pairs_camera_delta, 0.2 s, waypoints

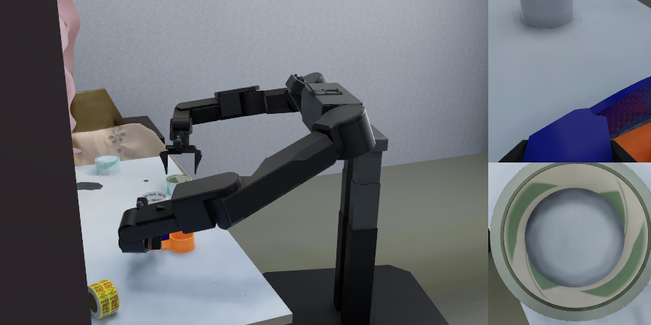R -224 31 2069, 0 100 -7, -100 0 3, 99. L -268 198 1637, 4 -1 100, 100 1 -4, 43. Base. Camera 796, 0 -94 -34

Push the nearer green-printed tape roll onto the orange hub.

R: position x=-4 y=+3 z=-3 rotation rx=+0.0 ry=+0.8 rz=+0.9 grip=+1 | L: position x=+0 y=+0 z=+0 grip=-17 | base forward=+0 left=+0 turn_left=+0.0
